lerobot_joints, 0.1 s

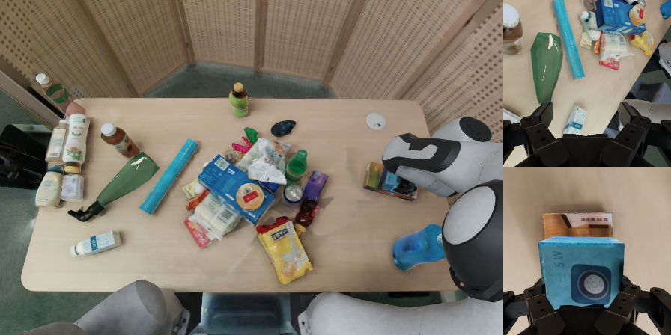R joints -29 14 -1 -141 0 154 30, 420 -489 66, 0 0 -100, -97 26 0, 70. L joints 40 -2 7 -119 -18 86 46, 334 490 311, -10 -57 -81, -62 -60 50, 79. Camera 125 -17 907, 36 1 -93, 2 -100 0
{"right_j1.pos": -29.1, "right_j2.pos": 13.6, "right_j3.pos": -0.7, "right_j4.pos": -140.6, "right_j5.pos": 0.3, "right_j6.pos": 153.9, "right_j7.pos": 30.2, "right_grip.pos": 83, "left_j1.pos": 39.8, "left_j2.pos": -1.8, "left_j3.pos": 7.1, "left_j4.pos": -118.6, "left_j5.pos": -18.4, "left_j6.pos": 86.0, "left_j7.pos": 46.3, "left_grip.pos": 93}

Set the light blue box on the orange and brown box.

{"right_j1.pos": -29.1, "right_j2.pos": 13.5, "right_j3.pos": -0.6, "right_j4.pos": -140.6, "right_j5.pos": 0.4, "right_j6.pos": 153.8, "right_j7.pos": 30.1, "right_grip.pos": 100, "left_j1.pos": 39.8, "left_j2.pos": -1.8, "left_j3.pos": 7.1, "left_j4.pos": -118.6, "left_j5.pos": -18.4, "left_j6.pos": 86.0, "left_j7.pos": 46.3, "left_grip.pos": 93}
